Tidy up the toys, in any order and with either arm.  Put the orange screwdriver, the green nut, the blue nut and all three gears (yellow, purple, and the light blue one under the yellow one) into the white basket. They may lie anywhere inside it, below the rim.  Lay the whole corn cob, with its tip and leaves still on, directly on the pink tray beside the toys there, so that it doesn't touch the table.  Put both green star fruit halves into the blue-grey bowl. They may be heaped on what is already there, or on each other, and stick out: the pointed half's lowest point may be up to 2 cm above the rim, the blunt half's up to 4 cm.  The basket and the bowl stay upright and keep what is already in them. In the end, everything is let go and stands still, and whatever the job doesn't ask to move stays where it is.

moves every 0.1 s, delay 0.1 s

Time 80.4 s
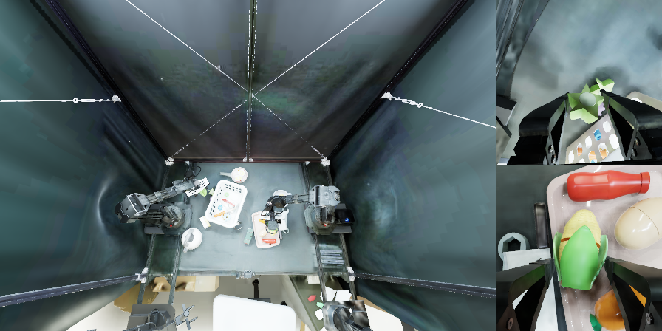C563 R548808296512585449599485498048 L433798354508597523585481549038

R501501499500499500507 L521462490500512496490
L526464490501513496490
R502500500 L532468490502513496490
R502498500 L536471491502513496490
R503496500 L539477491502513496490
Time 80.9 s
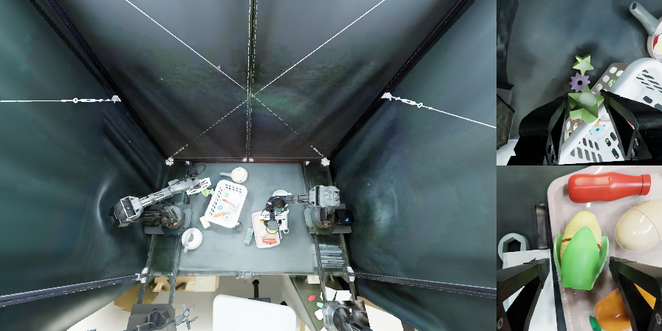C563 R548808296512585448599485498056 L440785350516596521591477536038

R503494500 L542481492502513496490
R505488500 L543485493502513496490
R506484500501501500500 L545488493502513496490
R510476499504503500500 L546490494502513496490
R514470498506504499500 L547492494503513496490
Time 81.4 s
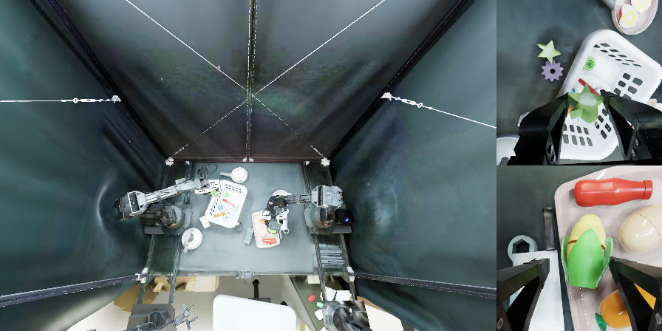C563 R549805296512585449599485497056 L458777347525595520594472517038

R519467495507504500500 L546494495503513495490
R523469494508504500500 L547495495503513495490
R527474491509504500500 L547495495503512495490
R530478490509504500500 L547494495504512495490
R532483488509504500500 L548494494504513494490
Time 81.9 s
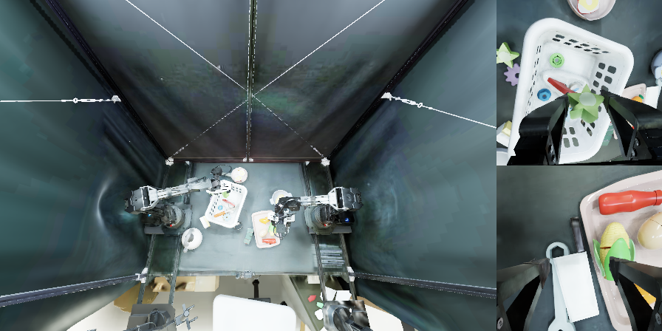C563 R558792293509590458598484488056 L476776345533593518594467499038

R533487487508504500500 L547494494504513494490
R533490486508504500500 L547494494504512494490
R532492487508504501500 L547493494505512494490
R527494489506503500500 L548493493505512494490
R521496491505502500500 L548492493505512494490
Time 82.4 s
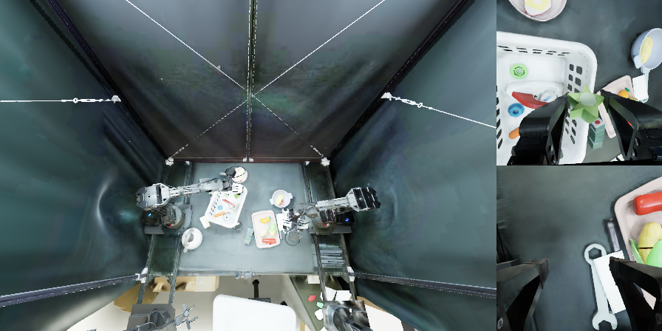C563 R573786287506595469597487478056 L494776343541590517591462481038

R515498494503501500500 L547491493505512494490
R511499496 L547491493505512494490
R506500498 L548490493506512493490
R502501500 L547490493506512493490
L547489492506512493490
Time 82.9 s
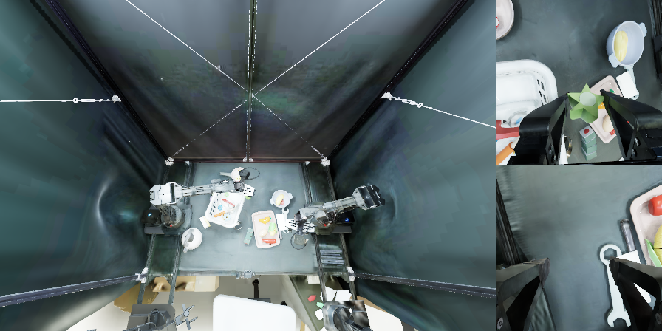C563 R578785285505596472597488477056 L513776342548586515584460463038

L547489492506511493490
L548487492506511492490
L547488492506511492490
L547488493506511492490
L547489493507511492490
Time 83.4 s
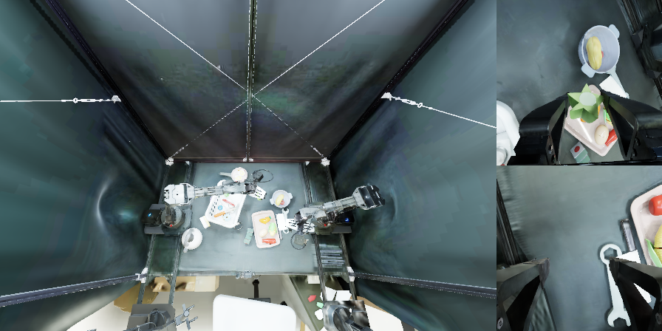C563 R578785285505596472597488477056 L529776341555582514575459449038

L546492493507511492490
L545495494507511492490
L544499496507511492490
L542502498507510492490
L539505499507510492490
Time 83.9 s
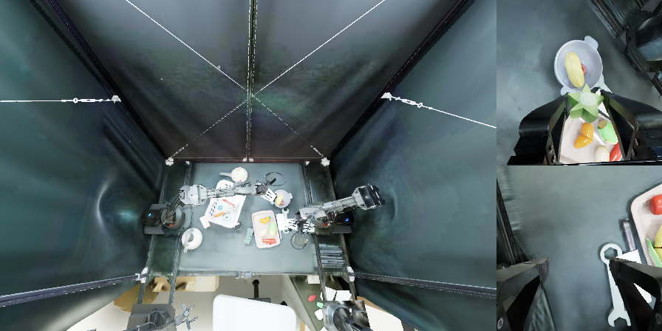C563 R578785285506596472596488477056 L549781340562577512562460433038

L538507500507509491490
L535506500506507492490
L531502500504505493490
L525496500503504494490
L521493499503503494490
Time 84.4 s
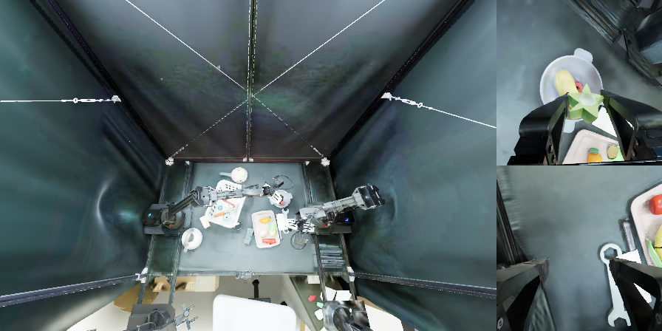C563 R578785285505596472597488477056 L561791342567573511553463424038

L519491499502503495490
L517489500502502495490
L513486499502502495490
L511486499502502496490
L512484499501501495490
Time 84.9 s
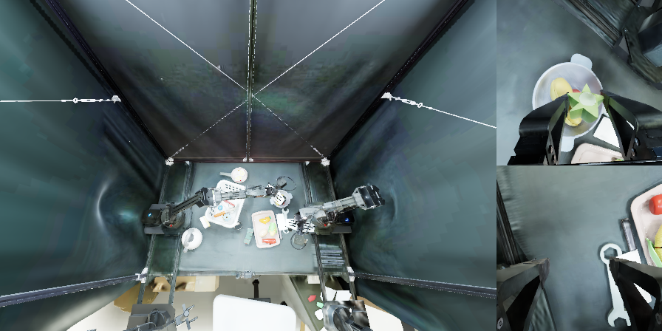C563 R578785285505596472597488477056 L566795342568572511551463422038

L511485499501501496490
L510483499501501496490
L509483499501501496490
L509483499501501495490
L509483499501501495490
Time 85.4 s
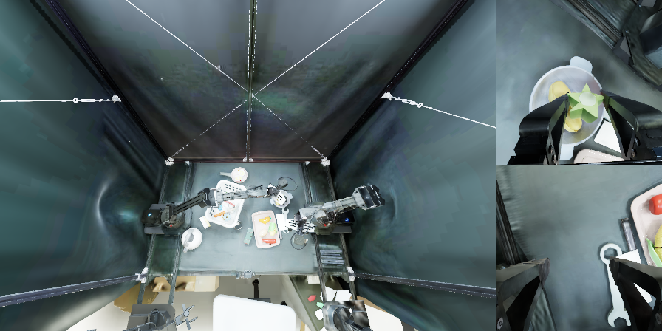C563 R578785285505596472597488477056 L568797342568572511551464422038

L509482499501501495490
L509481499501501495490
L508480499501501496490
L507479499501501496490
L506480499501501496490
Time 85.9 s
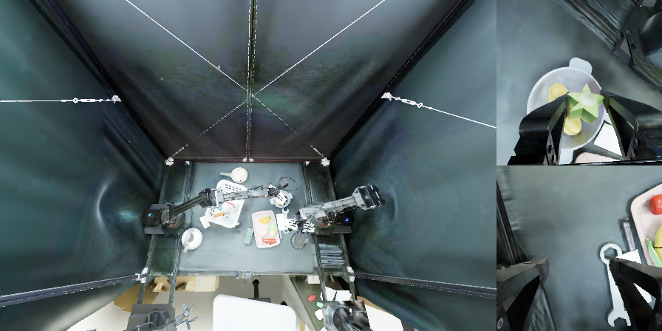C563 R578785285505596472597488477056 L569797342568572510551463422038

L506480499502501495490
L506480499502501495490
L505481499501501496490
L504481500501501496490
L505481499501501496490
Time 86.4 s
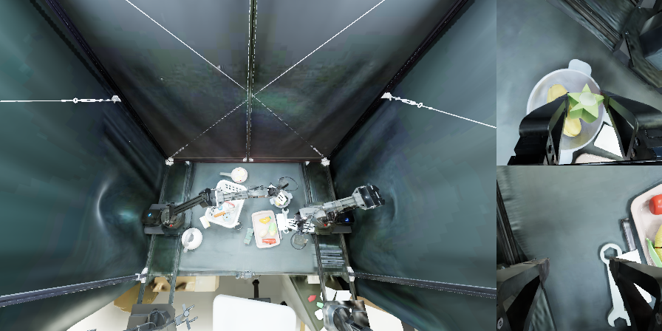C563 R578785285506596472597488477056 L569797342569572511550463422038

L505481499501501496490
L505481499501501496490
L505481499501501496490
L505481499501501496490
L505481499501501496490
L505481499501500496490
L505481499501500496490
L505481499501501496490
L505481498501501496490
L505481499501501496490
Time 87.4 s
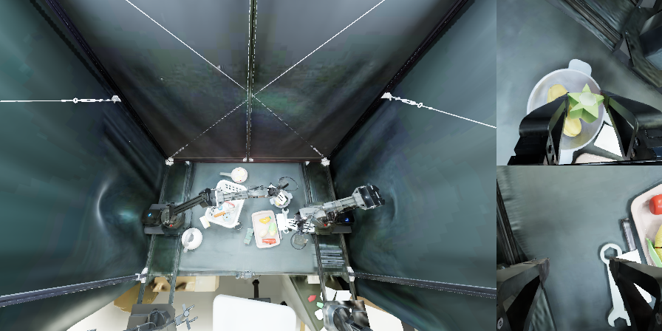C563 R578785285506596472597488477056 L569797343569572511550464422038

L505481499501501496490
L505481499501501496490
L505481499501500496490
L505481499501500496490
L505481499501501496490
L505481498500501496490
L505481498500500496490
L504482499501500496490
L504482499501500496490
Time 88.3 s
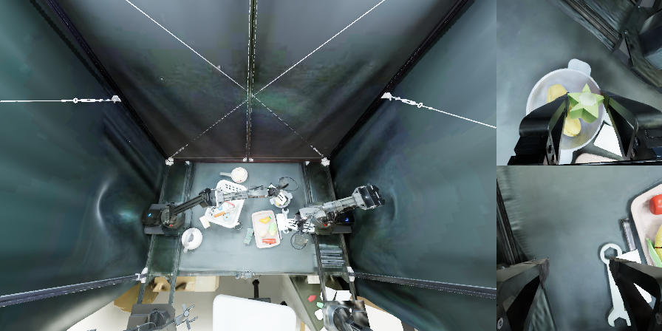C563 R578785285506596472597488477056 L569797342569572511550463421038

L504481499501500496490
L504483498
L504483498
L504486497500500497490
L504489497500500497490
L504491496
L505493496500501497490
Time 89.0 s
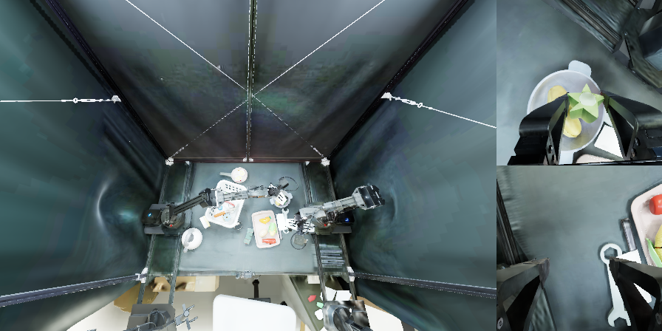C563 R578785285506596472597488477056 L570797343569571511550464421038

L504496496
L504497496
L503497497
L503497495
L503496496
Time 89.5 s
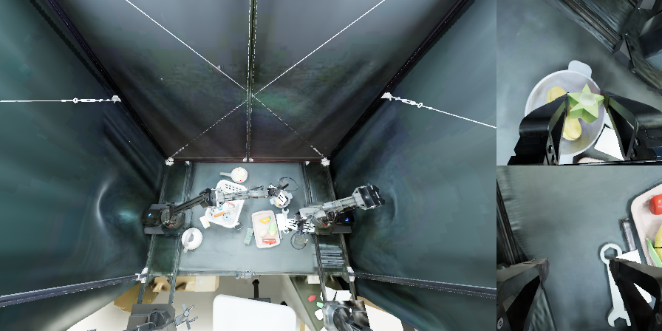C563 R578785285506596472597488477056 L570798343570571511550463422038

L503494497
L502493497501500498515
L503491497501500498515
L503491496500501498513
L503490495
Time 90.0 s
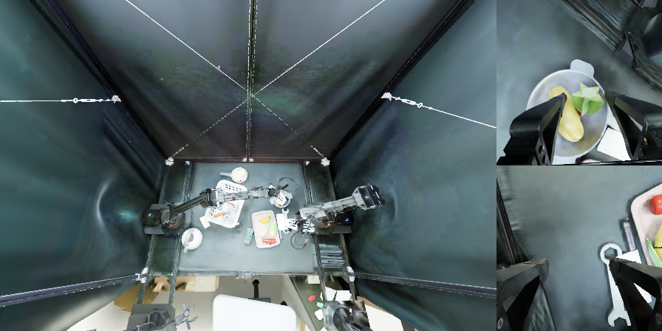C563 R578785285506596472597488477056 L570799343570571512550464421050

L503490496
L503490497
L503490497
L503490497
L503490497
L503490497
L503490497
L503490497
L503490497
L503490497
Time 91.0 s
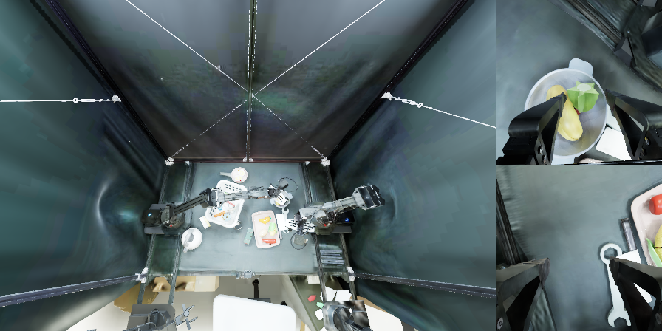C563 R578785285506596472597488477056 L570800342570571511550463422051

L502491498
L502492499
L502492500
L501492501
L501493501
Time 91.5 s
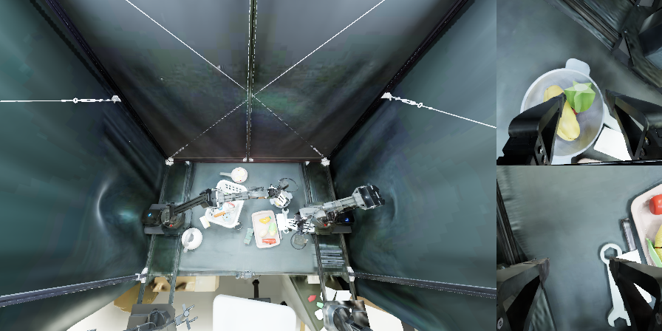C563 R578785285506596472597488477056 L571799341570570510549463421051

L501494501
L501494501
L501494501
L501494501
L501494501
L501494500
L500495501
L500495501
L500494501
L500494501
L500494500
L500495501
L500495500
L498493501
L495491501
L490486499
L485483499
L479477497
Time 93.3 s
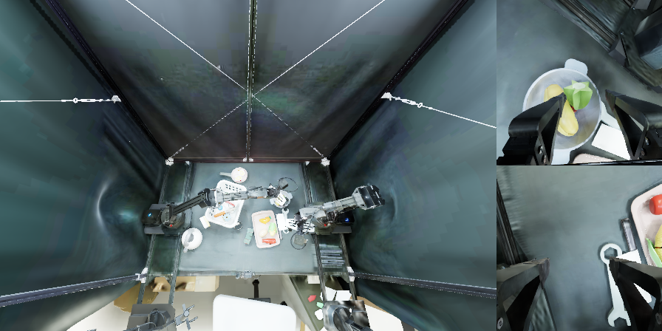C563 R578785285506596472597488477056 L569796341571570510549462421051

L473474498
L469475497501501501500
L466477498
L464482501502503503500
L462485503502505505500
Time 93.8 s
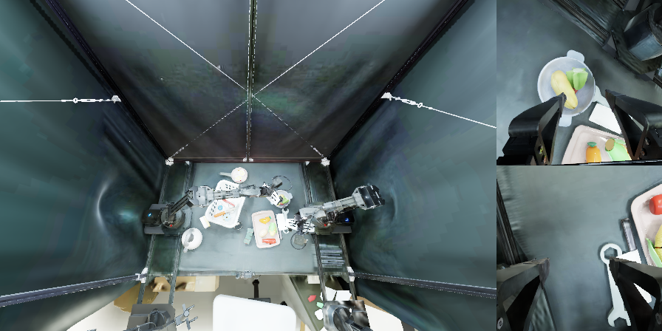C563 R578785285506596472597488477056 L557784339571570510547463420051

L460490506502507507500
L458494510502506507500
L457499512502506507507
L457501511502506508507
L457502511501507508507
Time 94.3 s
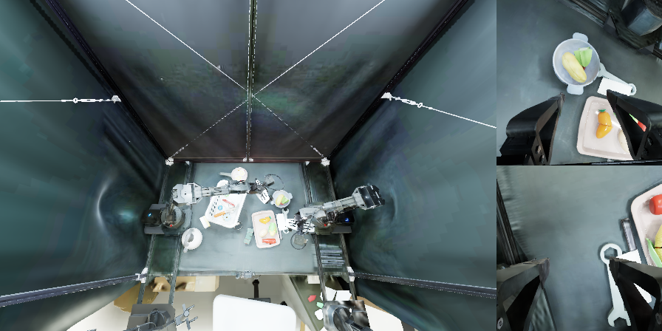C563 R578785285506596472597488477056 L541777340567574505539471412056

L457505512501507508500
L456507512500506508500
L456507512500506507500
L456509511500507508500
L456509511500507508500
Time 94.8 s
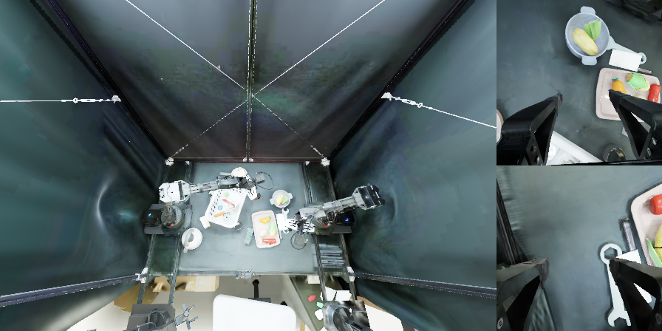C563 R578785285506596472597488477056 L523775343561580500528478407061

L456510511500507508500
L456510511500507507500
L456510510500507507500
L456511510499507508500
L456511509498508508500
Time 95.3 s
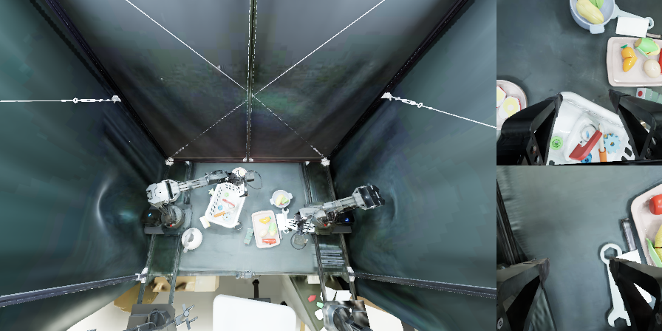C563 R578785285506596472597488477056 L506774347554584495516483403061

L456511510498508508500
L456511510498507508500
L457511509498507507500
L456512508498508507500
L456512508497508508500
